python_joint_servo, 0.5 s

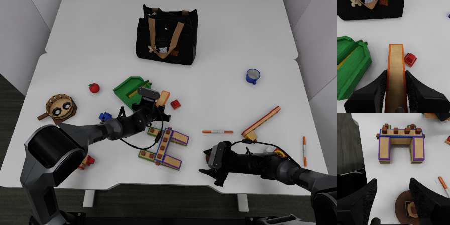R joints 8 87 -19 -90 -37 35, 200 -128 74, 20 68 -71, 96 -27 1, 59. L joints -38 112 -59 -55 -12 40, 408 41 67, 65 -31 -69, -36 -93 7, 31. Camera -3 -9 848, 44 1 -90, 3 -100 0
right.servo_j([0.139, 1.525, -0.330, -1.566, -0.647, 0.607])
right.gripper.move(0.059)
left.servo_j([-0.669, 1.956, -1.035, -0.953, -0.217, 0.705])
left.gripper.move(0.031)

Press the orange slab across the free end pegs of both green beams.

left.servo_j([-0.872, 1.780, -0.702, -1.090, -0.480, 0.627])
left.gripper.move(0.000)
